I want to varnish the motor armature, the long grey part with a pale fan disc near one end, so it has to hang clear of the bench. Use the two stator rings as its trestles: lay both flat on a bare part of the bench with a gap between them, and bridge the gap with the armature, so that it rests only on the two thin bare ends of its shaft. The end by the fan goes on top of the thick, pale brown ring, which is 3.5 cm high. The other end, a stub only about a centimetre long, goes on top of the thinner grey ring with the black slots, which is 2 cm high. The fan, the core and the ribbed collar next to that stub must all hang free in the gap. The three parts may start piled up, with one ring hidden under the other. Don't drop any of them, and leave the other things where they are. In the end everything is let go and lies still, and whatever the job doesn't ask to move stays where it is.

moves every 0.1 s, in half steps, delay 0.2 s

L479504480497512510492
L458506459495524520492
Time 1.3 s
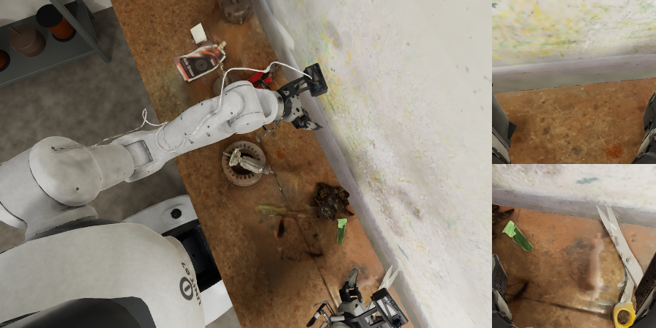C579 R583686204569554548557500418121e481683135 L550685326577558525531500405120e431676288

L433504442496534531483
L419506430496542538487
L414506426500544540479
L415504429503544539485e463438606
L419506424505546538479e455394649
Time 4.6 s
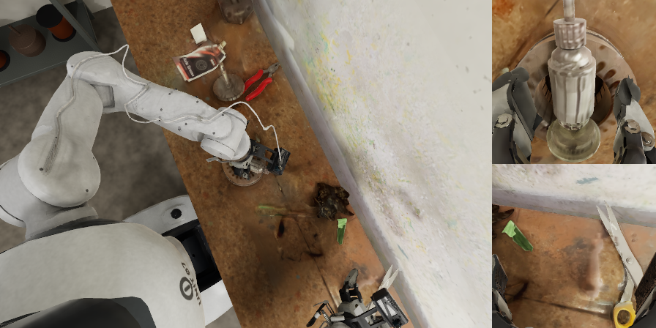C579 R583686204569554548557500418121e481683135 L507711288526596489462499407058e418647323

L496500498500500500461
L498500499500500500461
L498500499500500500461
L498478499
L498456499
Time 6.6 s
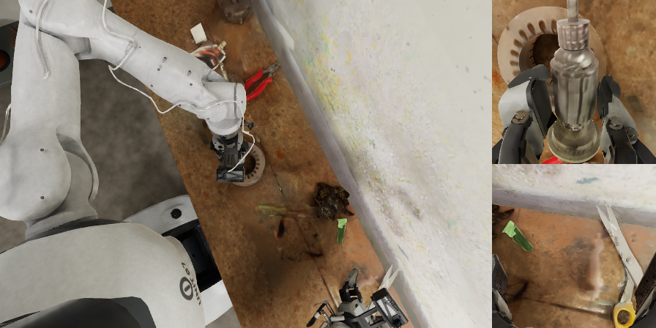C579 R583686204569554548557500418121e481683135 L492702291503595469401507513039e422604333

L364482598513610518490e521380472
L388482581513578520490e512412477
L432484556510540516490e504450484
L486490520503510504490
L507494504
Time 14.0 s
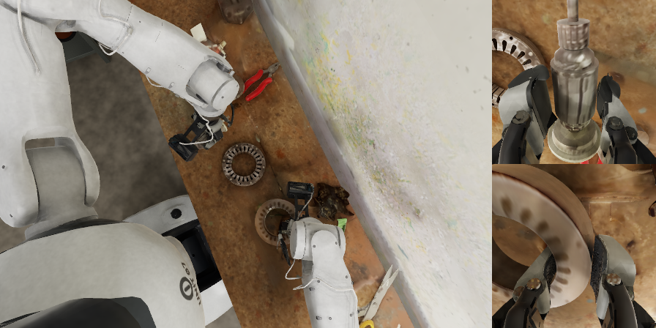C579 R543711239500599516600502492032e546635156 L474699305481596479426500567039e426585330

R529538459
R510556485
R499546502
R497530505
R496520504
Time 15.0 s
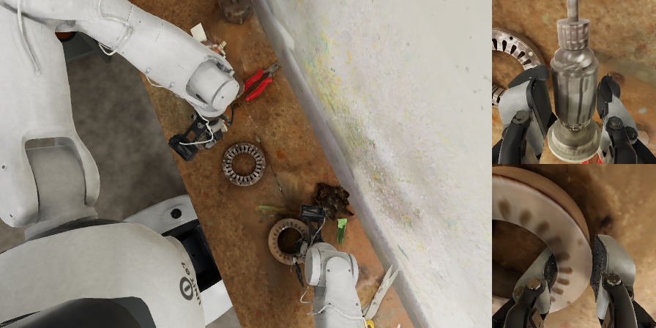C579 R551723229501599517600501491032e545637146 L474699305481596479426500567039e426585330

R492506503
R492506503
R492506503
R492506503
R492506503
R492506503
R492506503
R492506503
R492506503
R492506503499500502527
R492506503499500502527
R493504501499500502523
R498500499500500500507
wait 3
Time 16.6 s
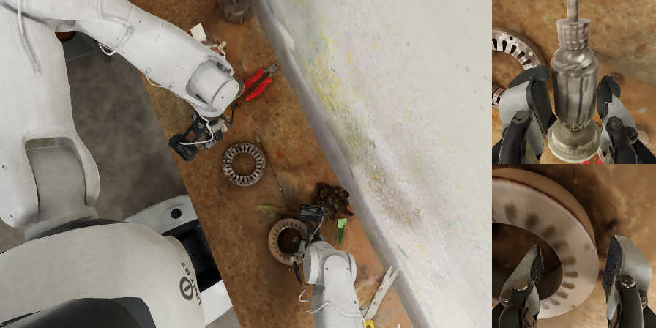C579 R550724230500599517600501492057e545637146 L474699305481596479426500567039e428585329

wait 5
R501476498 L517500484503520499490
R500452500 L533500470504542497490
R505420498 L552500450504570496490
R508400493 L559502440505584494490
R525416454510500498500 L565500432504590493490
R536440419515500496500 L564502434501588494490
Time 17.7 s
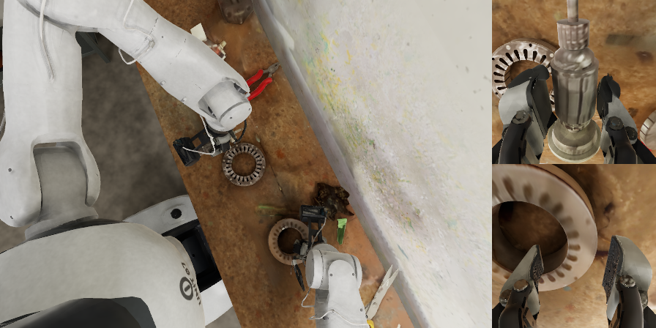C579 R549714228499599516600502492058e545633142 L482699299479597490454500589039e441582325

R541464391514502498500 L566502435501588494490
R540466393516502499500 L568502436500588491490
R534476414512502499500 L568502436497588492490
R527482437509502500500 L568502436496586494490
R512490472 L568510436496586494490
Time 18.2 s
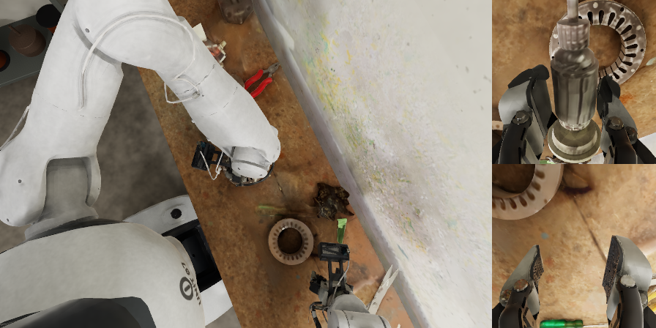C579 R558701205501596528600501492058e539626117 L501699280486599506539500592039e467578310

R507494490 L568518436495586493490
R500496504 L548548453496560496490
R500498504 L529574470496534498490e558532437
R500498504 L507572486499514502490e547524441
L499552502
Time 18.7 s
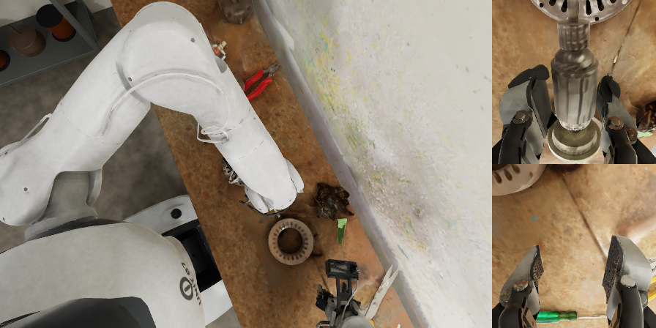C579 R560700201501595530600502492058e535624111 L514707266496600507585500553039e479581298

L499526506
L498510504e506500487
Le504494488
hold
hold
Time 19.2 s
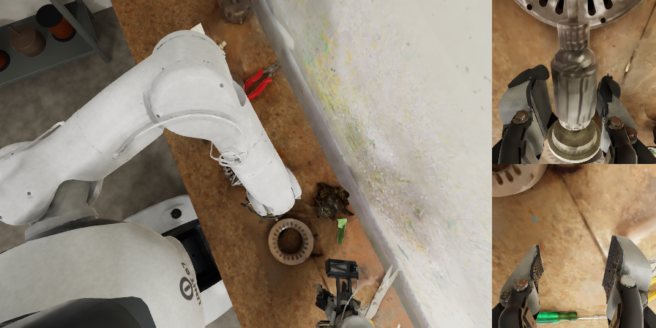C579 R560700202501595530600502492058e535624111 L514714266495600508586500551039e485584291

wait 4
L507508490
L512514481
L514524471e523514453
L516530468e528516445
L512530484
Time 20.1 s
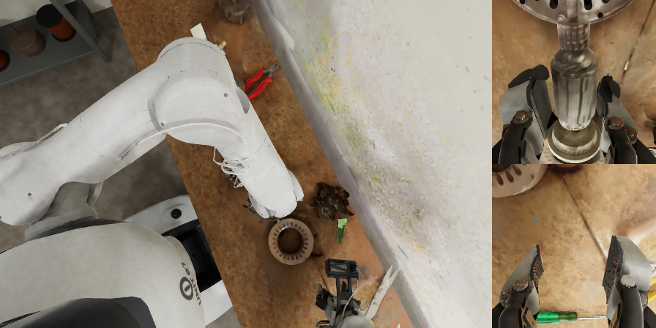C579 R560700202501595530600502492058e535624111 L516716264495600508585499552039e486585289

L504528496
L498520499
L498514499e507504481
L499508502e504498482
hold
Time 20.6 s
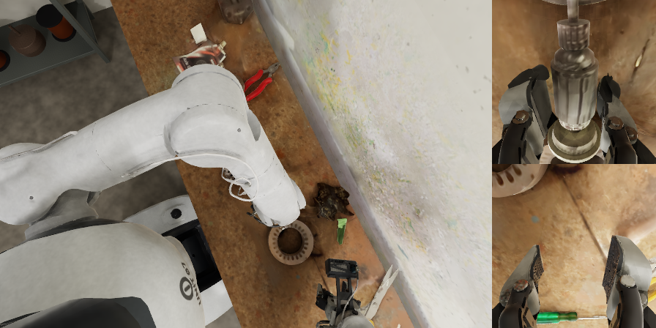C579 R560700202501595530600502492058e535624111 L518722261496600508585500552039e490589281

hold
hold
L499502502502500501525
L499502502502500501525
L499500502500500500522
L496500498500500500506
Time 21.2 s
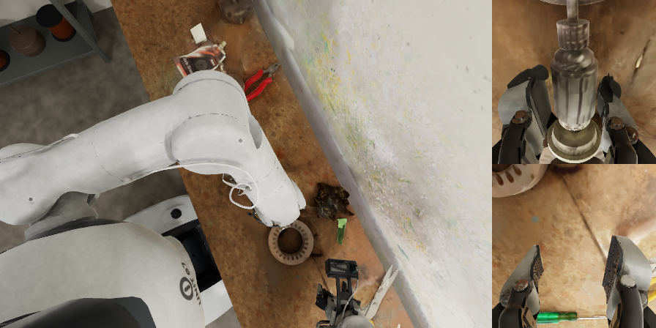C579 R560700202501595530600502492058e535624111 L519722261496600509586499551057e491588279

hold
hold
hold
L500474500
L500450500
L496418512
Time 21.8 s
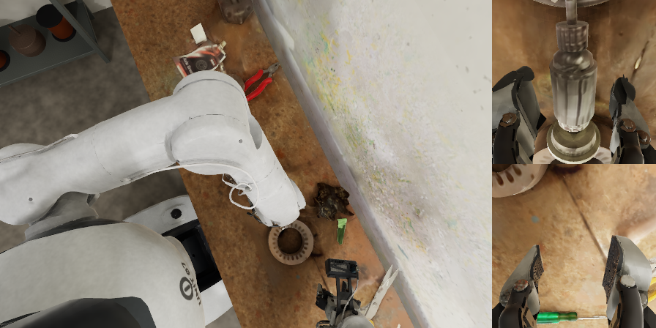C579 R560700202501595530600502492058e535624111 L518721261495599509586499551063e489585280

L488402523
L468410560
L450428587e435418532
L450452582e446438518
L463466564
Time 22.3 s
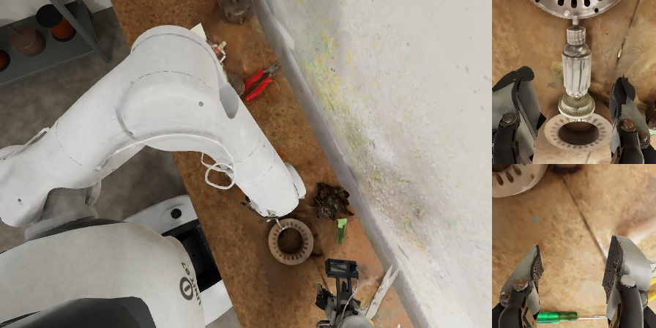C579 R560700202501595530600502492058e535624111 L511701271495600508586500551063e481571285

L484482532
L495492511
hold
hold
hold
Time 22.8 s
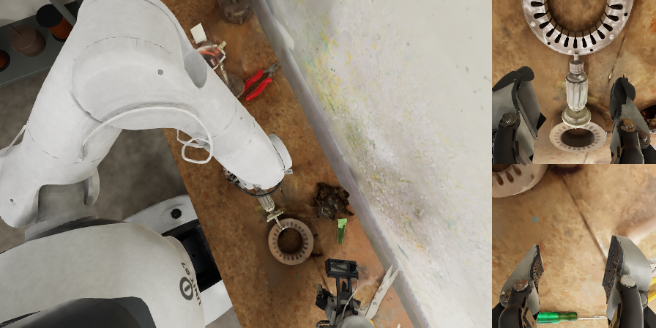C579 R560700202501595530600502492058e535624111 L507697279495599509586499552063e474564287

hold
hold
hold
hold
hold
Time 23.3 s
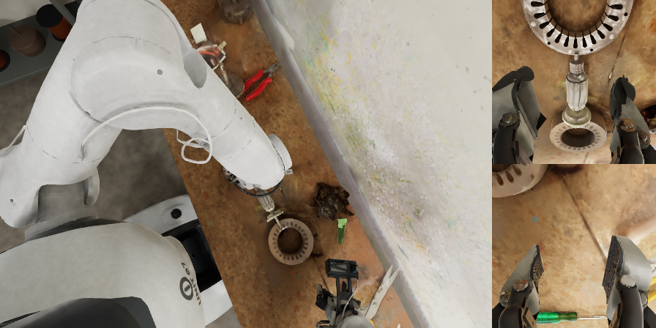C579 R560700202501595530600502492058e535624111 L507697279496599509586499552063e474564287

hold
hold
hold
hold
hold
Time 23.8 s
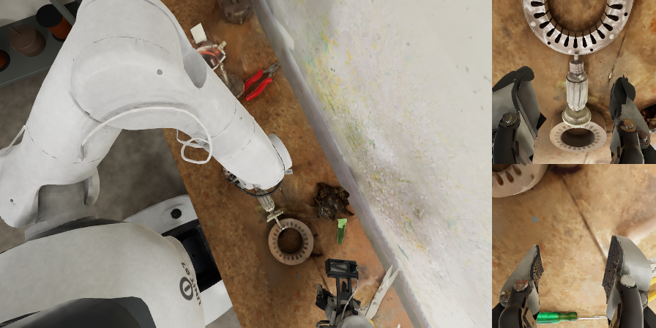C579 R560700202501595530600502492058e535624111 L507697279496599509586499551063e474564287

done
